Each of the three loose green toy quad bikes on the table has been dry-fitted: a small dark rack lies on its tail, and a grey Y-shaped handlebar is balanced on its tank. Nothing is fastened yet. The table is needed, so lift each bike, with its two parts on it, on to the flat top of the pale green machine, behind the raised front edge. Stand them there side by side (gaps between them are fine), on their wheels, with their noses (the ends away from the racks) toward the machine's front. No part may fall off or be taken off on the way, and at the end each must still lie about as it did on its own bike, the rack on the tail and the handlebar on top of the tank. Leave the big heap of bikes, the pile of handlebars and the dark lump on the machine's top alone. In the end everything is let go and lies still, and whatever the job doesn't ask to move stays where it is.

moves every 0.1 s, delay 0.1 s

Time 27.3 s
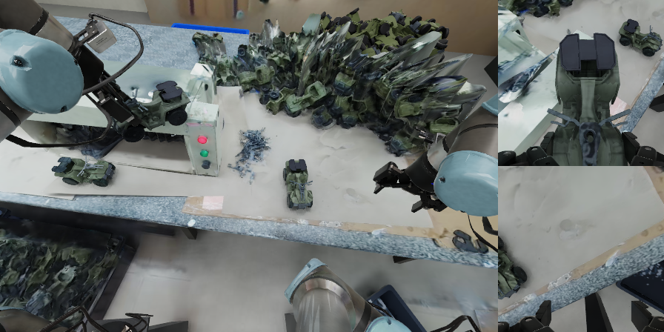C558 R598634306500600500584500446088 L437599346528595517552500415076

L436482587500477501490
L418486596500474501490
L401491599499471500490
L417495579499477500490
L399500583499474500490
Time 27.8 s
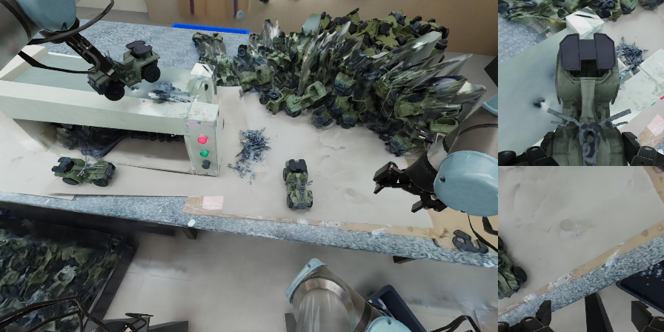C558 R598634306500600500584500446088 L414593378521595524575500434076

L384507581499472500490
L405508563500478501490
L391513562500475501490
L383519556500475501490
L406516542500480500490
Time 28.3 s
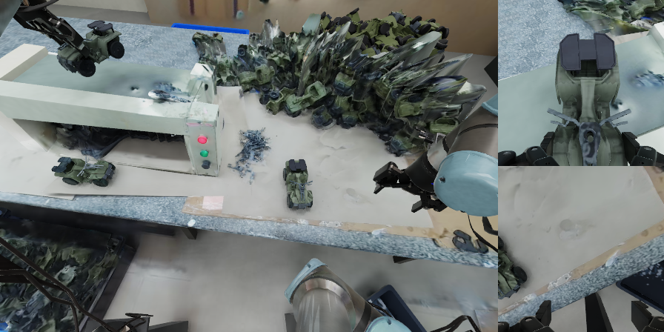C558 R598634306500600500584500446088 L384594401514595528589500455076

L398520538499479500490
L399523531499480500490
L400524526499481500490
L409524520500483500490
L429520513500487500490
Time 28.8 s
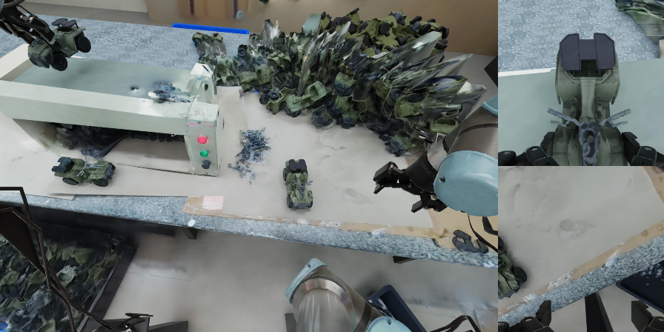C558 R598634306500600500584500446088 L353599413508595530597500476076

L453514508500491500490
L473509504500494500490
L486505503500497500490
L493503502
L497502501
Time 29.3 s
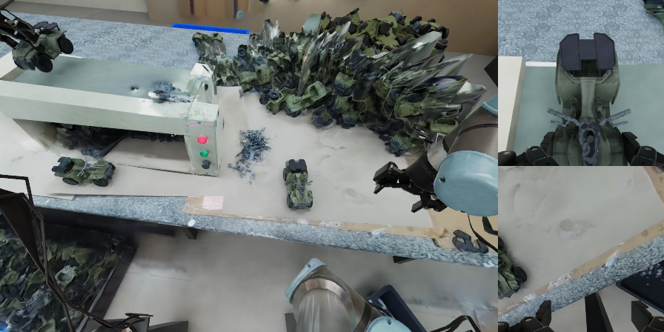C558 R598634306500600500584500446088 L339603415505595530599500485076

L498502501
L499502500
L499502501
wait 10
L501503500
L501506500
L501511500499500500490
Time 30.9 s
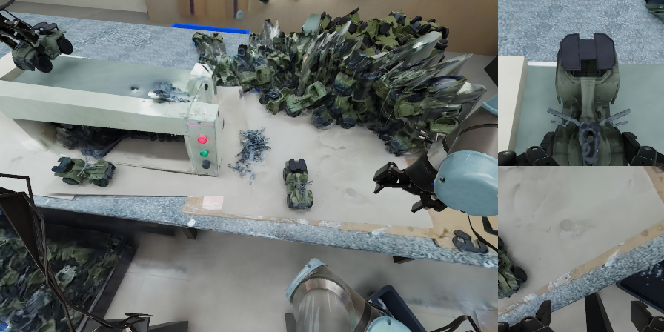C558 R598634306500600500584500446088 L338604416505595530599500485076

L501515500
L501517500
L501519500499500500490
L501519501
L501519501499500500490
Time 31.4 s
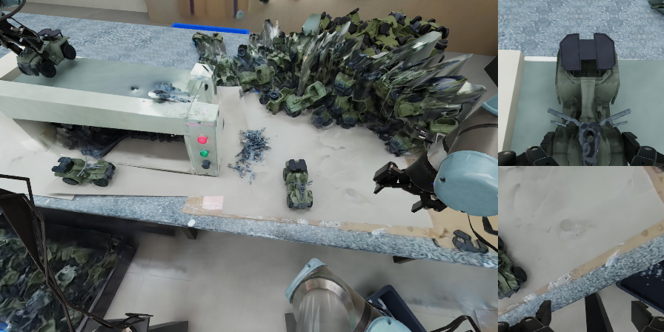C558 R598634306500600500584500446088 L338609416505596529599500485076

L501516501
L502514500
L502512500
L502511500
L502506500
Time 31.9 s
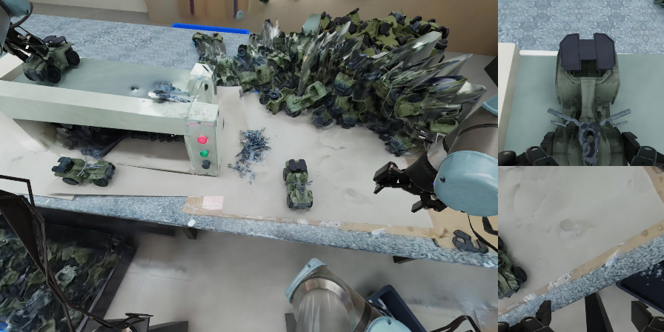C558 R598634306500600500584500446088 L338614416505596528599500486076

L501503500
L501503500499500500514
L501502500
L501502500
L501502500
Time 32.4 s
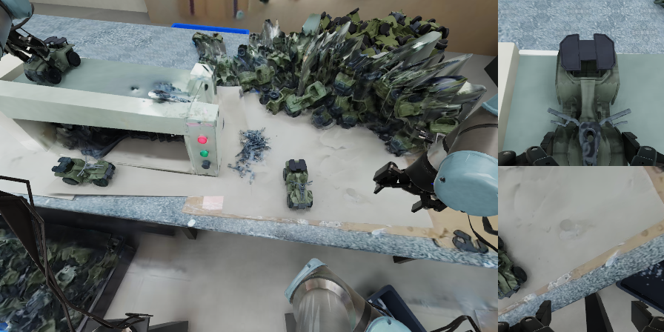C558 R598634306500600500584500446088 L338614416504596529599500486077

L501501500500500500509
hold
L501497499
L501494498
L501489496
L501484495
L500481494
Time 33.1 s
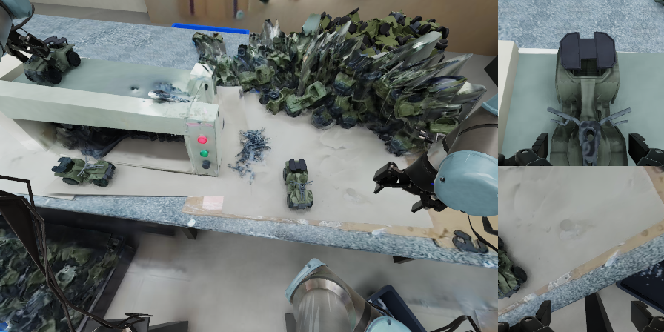C558 R598634306500600500584500446088 L338614416504596528599500486088

L500479493
L499479493
L499478492
L499478492
L499478492
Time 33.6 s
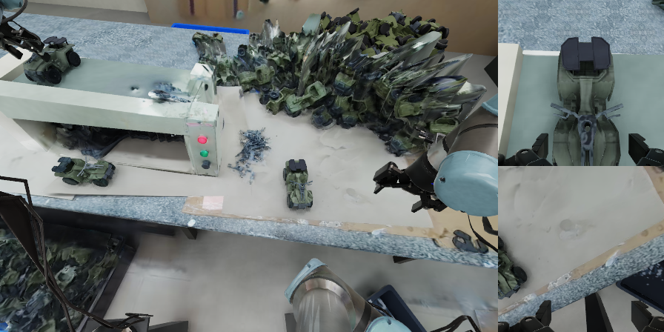C558 R598634306500600500584500446088 L338609414504596528599500486088

L499483494
L499487496
L500492497
L500494498
L500496499
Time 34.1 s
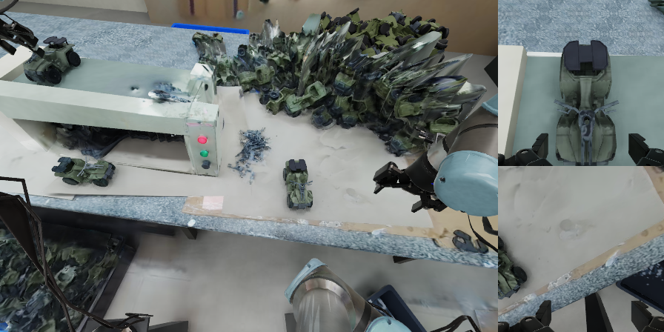C558 R598634306500600500584500446088 L338605412504596528599500486088

L500496499
L500497499
L500497499
L500498499
L500498499
L500498499
L500498499
L500498500
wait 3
L501498497
L502495490500497500500
L503492479499492500500
L505490464499486500500
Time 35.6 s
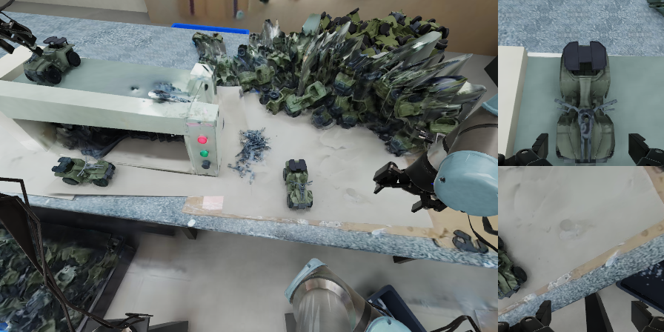C558 R598634306500600500584500446088 L338604411504596528599500486088

L507489449498480501500
L510489433498475501500
L512491419498471501500
L514496406499468501500
L515502396500466501500
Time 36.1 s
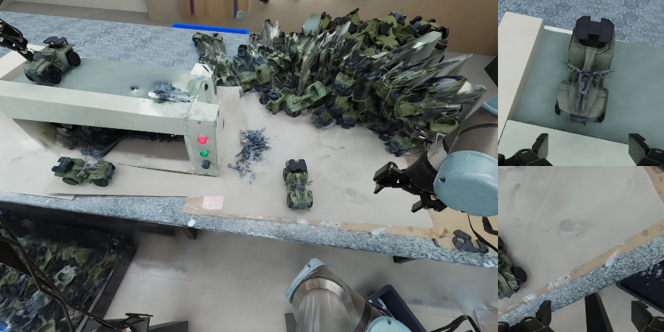C558 R598634306500600500584500446088 L340600395498596527600500507088

L516509390501465501500
L516516387502465501500
L515522389502466501500
L514527395502469501500
L512528406502472501500
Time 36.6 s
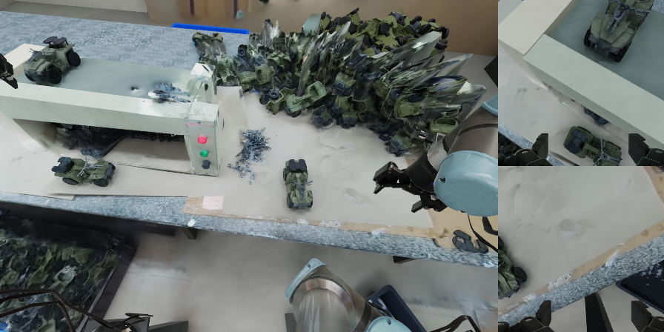C558 R598634306500600500584500446088 L344602363488596525591501542088

L510527422502477501500
L507522442502483501500
L505515463502489501500
L503510478501494500500
L502505489500497500500
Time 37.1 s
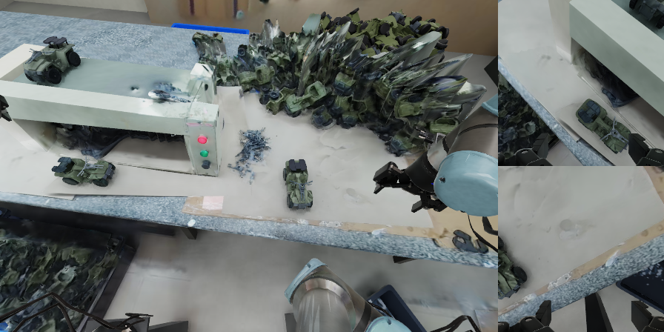C558 R598634306500600500584500446088 L346609341481595524579500561088

L501503495
L500502498
L500502498
L500502499
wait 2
L501504501500499500500
L503512505501496500500
L507523511501492499500
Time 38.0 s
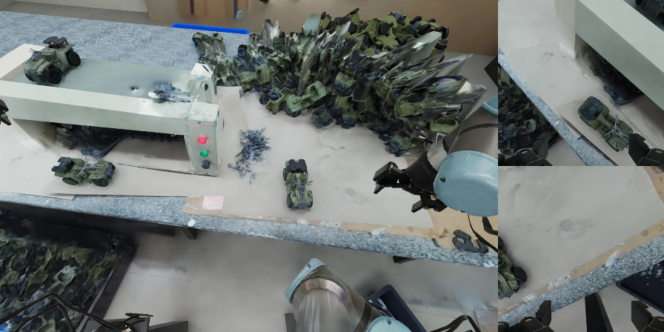C558 R598634306500600500584500446088 L347610339481595524578500563088

L512537518502486499500
L517551524503481498500
L523563528503476498500
L528573530504472498500
L533580529505470498500
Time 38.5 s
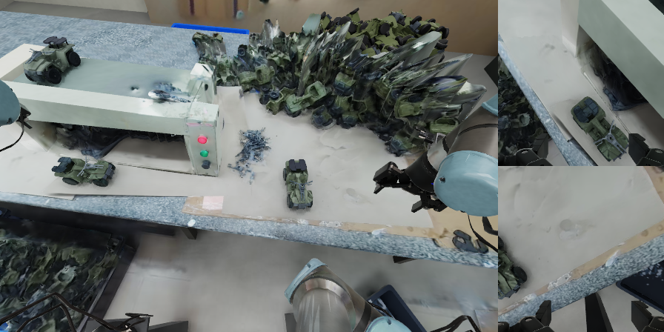C558 R598634306500600500584500446088 L351621345479595523567498574088

L536584526506468499500
L538585521508467499500
L538583516508467499500
L537578511509469499500
L535571507509471499500
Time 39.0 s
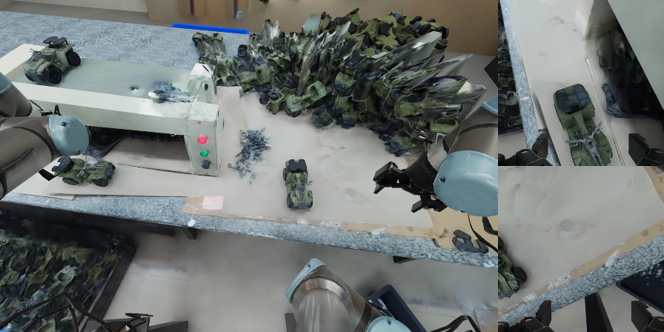C558 R598634306500600500584500446088 L360643352474594521543492590088

L531561503508475499500
L525550501507479500500
L518536499505485500500
L512523499503490500500
L507514499502494500500
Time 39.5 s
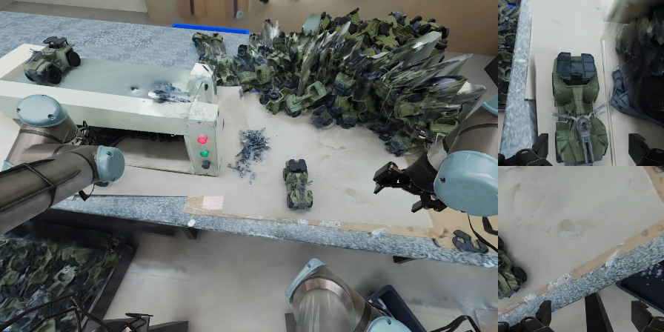C558 R598634306500600500584500446088 L369663353469593521516484597088

L504507500501497500500
L502504500
L501502500
hold
hold
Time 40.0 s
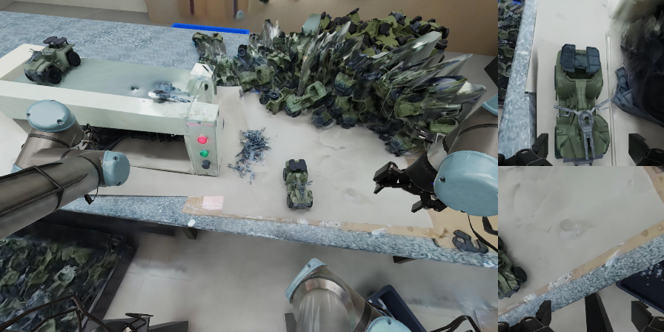C558 R598634306500600500584500446088 L371665353468592521512482598088

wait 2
L500502501499500500500
L499503501497499500500
L499504501495498500500
L498505502492497500500
L497506503490496501500
L495507503489496501500
L494508503488495501500
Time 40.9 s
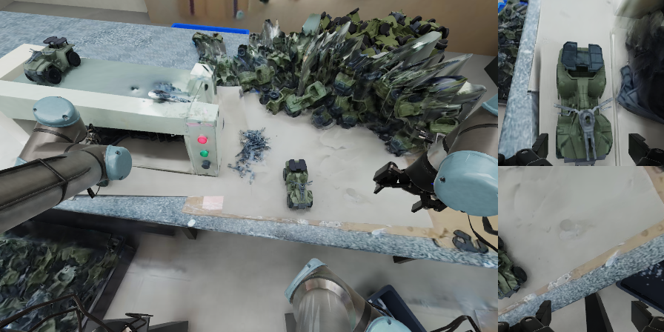C558 R598634306500600500584500446088 L371667353467593516511487599088

L494511503489496500500
L493513502491496500500
L493515502493497500500
L493516501496498500500
L495513501
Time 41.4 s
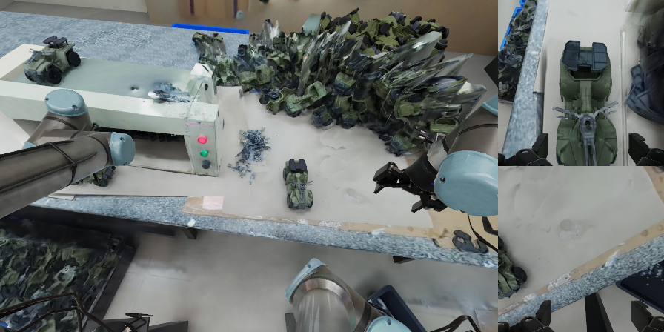C558 R598634306500600500584500446088 L369670354466594504507498600088

L495513501
L495512501
L496511501
L495512500
L496512500
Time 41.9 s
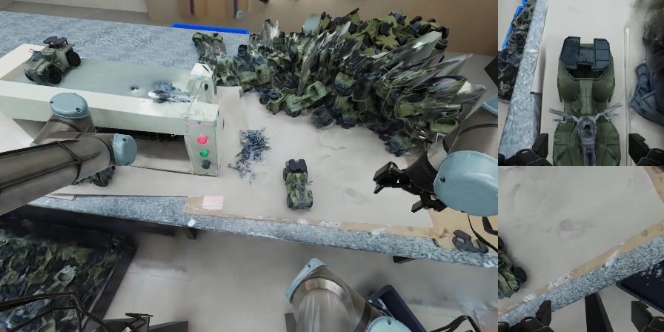C558 R598634306500600500584500446088 L368675355466594502506500600088

L496511500
L496510500
L496509500
L496508500
L497506499
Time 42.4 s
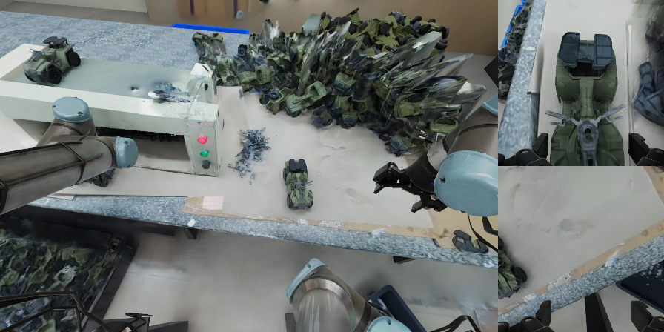C558 R598634306500600500584500446088 L367678355466594502506500600088

L498504499500500500494
L498502499500500500494
L499501500500500500486
L499500500500500500486
L499499500500500500476
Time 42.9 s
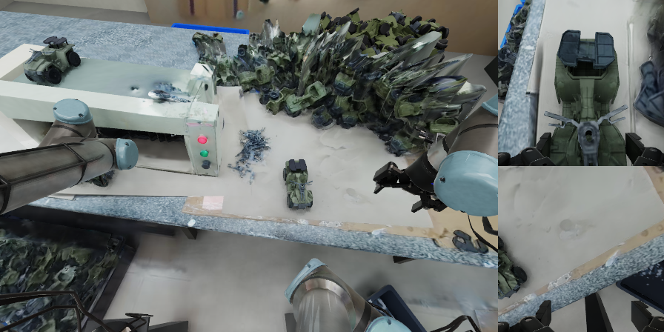C558 R598634306500600500584500446088 L366679355466594502506500600082

L499499500500500500476
L499496500500500500460
L499493500500500500460
L499488500500500500460
L499482500
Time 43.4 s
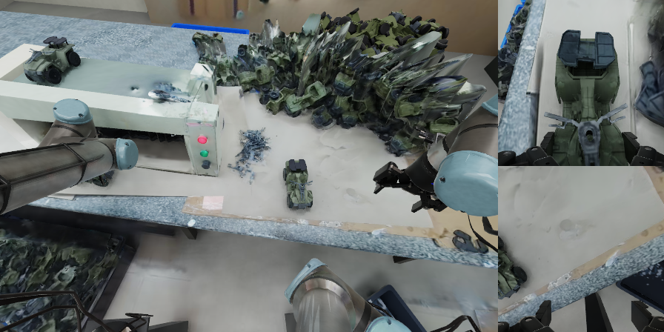C558 R598634306500600500584500446088 L366679354466594502506500600076

L499484501
L499487501
L499492501
L499495501
L499496501
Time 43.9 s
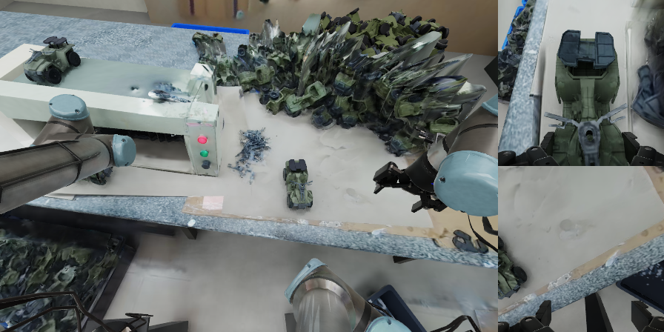C558 R598634306500600500584500446088 L366676354466594502506500600076

L499497500
L499497500
L499497500
L499498500
L499498500
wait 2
L499496500500501500490
L499488500500504499490
L498476499499508498490
L498461498499513497490
L498446495499519497490
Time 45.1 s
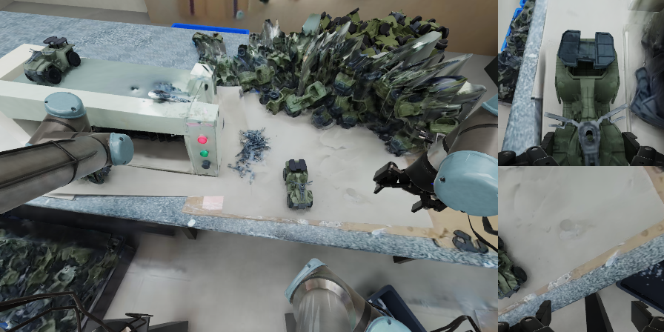C558 R598634306500600500584500446088 L366673354466594502509501600076

L497431491499524496490
L497419486499528496490
L497409481499532496490
L497402474500535497490
L498399468501537498490
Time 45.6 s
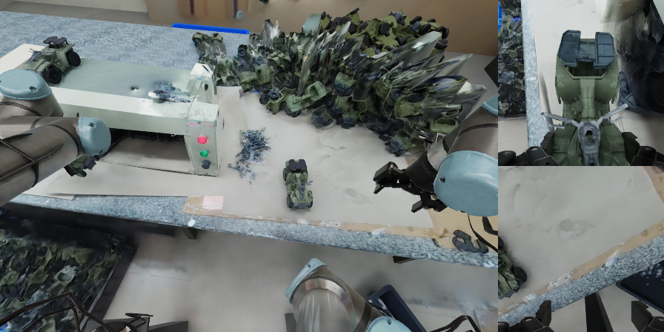C558 R598634306500600500584500446088 L365652351472595509533501594076

L498398462501538499490
L500400456502537500490
L501405453502536501490
L502412451503534502490
L503422452503532503490
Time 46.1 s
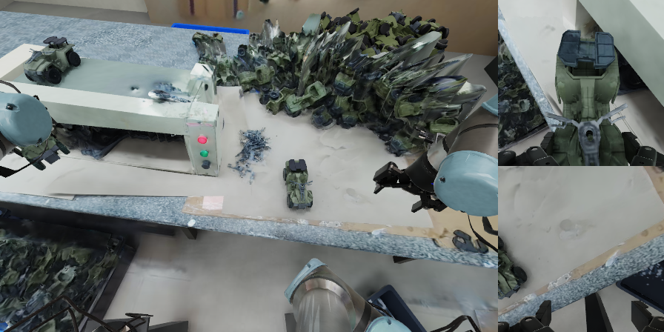C558 R598634306500600500584500446088 L364625341478596519563500577076

L503434456503528503490
L503447462503523503490
L503462472502517502490
L502475482501511501490
L502486490501506501490
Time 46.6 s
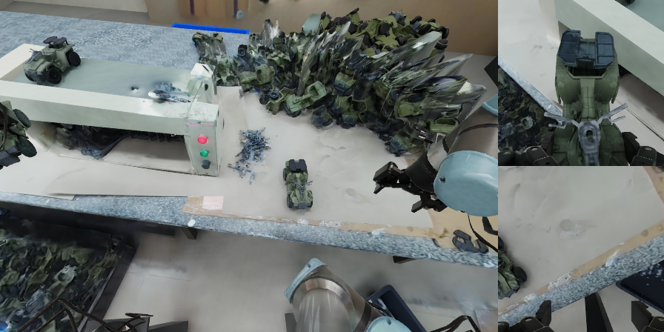C558 R598634306500600500584500446088 L365603327482594528584500554076

L501492495
L501496498
L501498499
hold
hold
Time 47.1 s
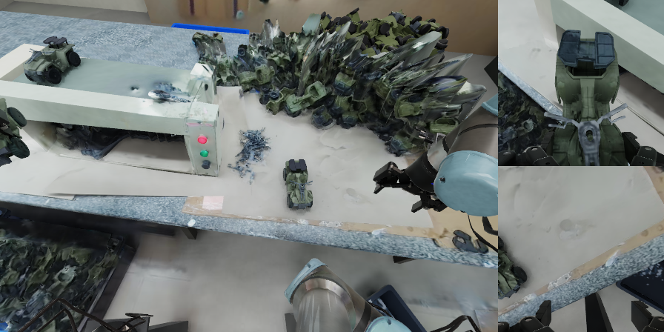C558 R598634306500600500584500446088 L365600325482594529586500551076

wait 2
L500499505
L500495517499504500490
L501489535498508499490
L501481559498513499490
L502478582498518499490
L501478602498523499490
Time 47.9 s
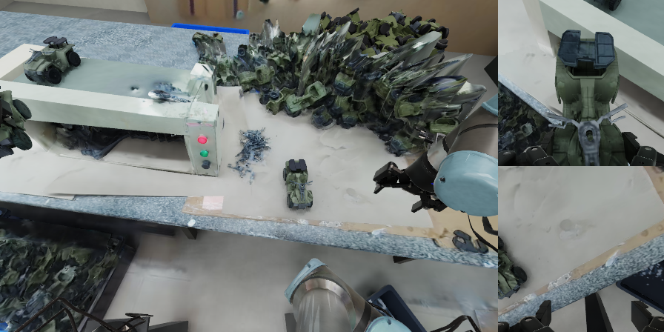C558 R598634306500600500584500446088 L365598333484594529589501546076

L501482620498526499490
L500489632498529499490
L500494604498523499490
L499502607499524499490
L499510608499524500490
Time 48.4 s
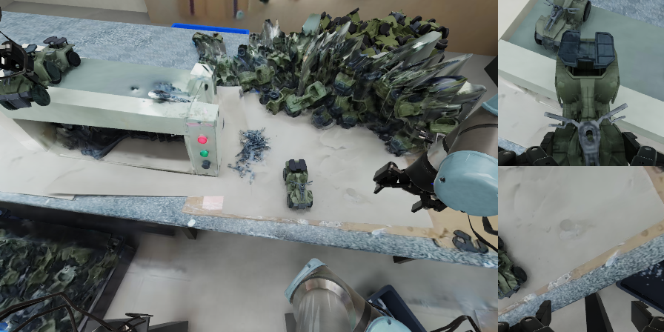C558 R598634306500600500584500446088 L366593366493595530598501521076

L498518613500525500490
L498525612500525500490
L498529602500524499490
L498529585501520499490
L498524563501515499490
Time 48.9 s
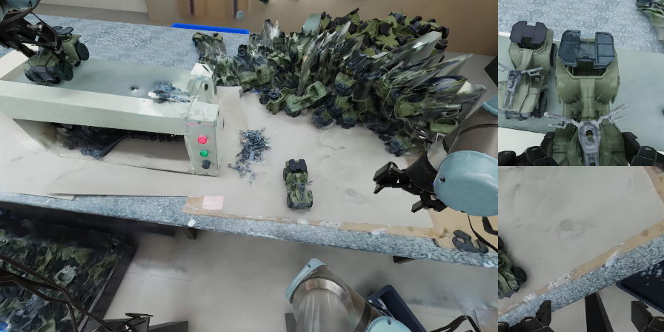C558 R598634306500600500584500446088 L367598398501595530600501496076

L498517540501510500490
L498511523500506500490
L498506512
L498503506
L498502503
